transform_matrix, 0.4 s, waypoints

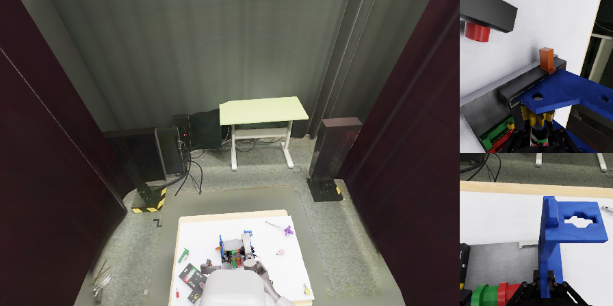R 428 -94 78, 71 1 -70, 3 -100 2, 10. L 392 10 63, 70 -15 -70, 71 8 69, 20. Camera -55 -9 1386, 71 -2 -71, -6 -100 -3
right matrix: 0.700 0.032 0.713 0.428 0.035 -0.999 0.011 -0.094 0.713 0.018 -0.701 0.078; gripper: 0.010
left matrix: 0.043 0.715 0.698 0.392 0.986 0.084 -0.147 0.010 -0.164 0.695 -0.701 0.063; gripper: 0.020

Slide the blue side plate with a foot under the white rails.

right matrix: 0.702 0.117 0.703 0.427 0.082 -0.993 0.084 -0.095 0.708 -0.001 -0.706 0.077; gripper: 0.000
left matrix: 0.045 0.707 0.705 0.393 0.984 0.091 -0.154 0.010 -0.173 0.701 -0.692 0.063; gripper: 0.000
